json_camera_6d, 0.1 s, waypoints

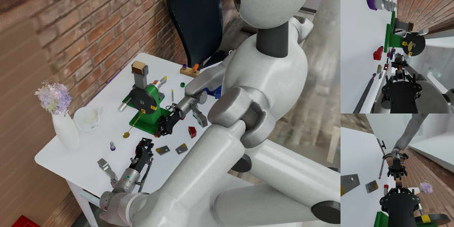R -46 77 1144, -60 61 -52, -21 -75 -63, 5. L -78 114 1115, 38 -67 64, -23 -74 -63, 16. Camera 983, 0 -68 -73
{"right": {"position": [-0.046, 0.077, 1.144], "rotation": [0.770, 0.266, -0.581, -0.215, -0.748, -0.628], "gripper": 0.005}, "left": {"position": [-0.078, 0.114, 1.115], "rotation": [-0.896, -0.092, 0.435, -0.231, -0.739, -0.633], "gripper": 0.016}}

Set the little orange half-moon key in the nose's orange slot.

{"right": {"position": [-0.046, 0.077, 1.144], "rotation": [0.769, 0.270, -0.579, -0.213, -0.746, -0.631], "gripper": 0.000}, "left": {"position": [-0.082, 0.119, 1.111], "rotation": [-0.899, -0.098, 0.426, -0.220, -0.741, -0.634], "gripper": 0.018}}
